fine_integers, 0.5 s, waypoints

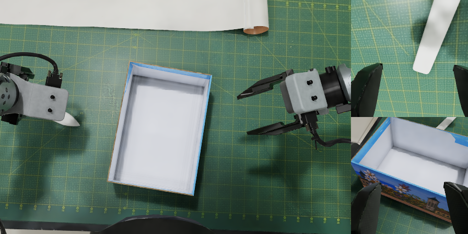R 243 -119 181, -25 86 -45, 96 28 -1, 48. L 275 243 72, 16 -1 -99, -97 17 -16, 56. Camera 146 18 791, 14 -5 -99, 4 -100 5
24281,-11911,18131,-12918,-16982,-7767,4780,27471,24273,7196,-19412,23090,-1655,5557

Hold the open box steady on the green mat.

24286,-11914,18142,-12903,-16995,-7776,4880,27496,24370,7391,-19478,23010,-1751,5576
